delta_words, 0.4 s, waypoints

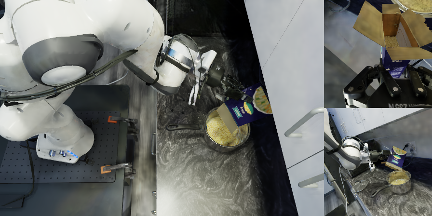R 292 685 411, 86 25 -44, 26 54 80, 40. Camera 938, 0 88 47, 100 0 0

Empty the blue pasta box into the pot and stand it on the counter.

R left 22 near 14 tipaway 8 cw 7 tipright 13 close 40
